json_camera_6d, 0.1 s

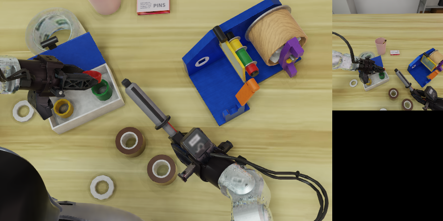R 25 55 849, -57 -39 72, -70 69 -18, 20. L -140 -58 854, 75 -1 67, 61 42 -67, 35. Camera 877, -14 -30 -94
{"right": {"position": [0.025, 0.055, 0.849], "rotation": [0.430, 0.610, 0.666, -0.699, 0.692, -0.182], "gripper": 0.020}, "left": {"position": [-0.140, -0.058, 0.854], "rotation": [0.269, -0.908, -0.320, 0.609, 0.418, -0.674], "gripper": 0.035}}

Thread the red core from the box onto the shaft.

{"right": {"position": [0.025, 0.055, 0.849], "rotation": [0.430, 0.610, 0.666, -0.699, 0.692, -0.182], "gripper": 0.000}, "left": {"position": [-0.129, -0.066, 0.841], "rotation": [0.085, -0.931, -0.354, 0.540, 0.342, -0.769], "gripper": 0.031}}
